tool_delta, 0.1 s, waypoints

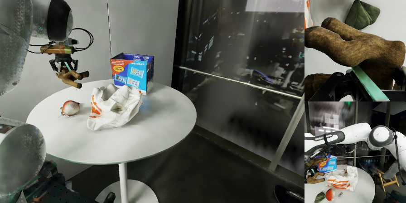R -464 307 892, 0 100 0, -99 0 -14, 51. Camera 460, 2 44 90, 100 -4 0

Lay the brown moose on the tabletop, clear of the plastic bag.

R479507550510508460463
